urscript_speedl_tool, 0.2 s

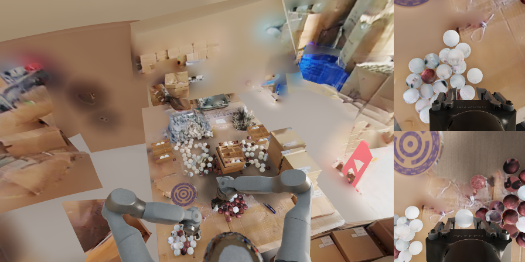R 91 1222 505, -17 98 -2, 95 17 27, 36. L -53 1243 338, 0 100 0, 98 0 -20, 41. Camera 1310, -2 71 71, 100 2 0

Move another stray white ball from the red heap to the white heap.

speedl(in_tool([-0.032, -0.045, 0.009, 0.09, 0.02, -0.01]), a=5) # right
rq_move(193) # right
speedl(in_tool([-0.018, -0.017, -0.004, 0.00, 0.00, 0.10]), a=5) # left
rq_move(153) # left
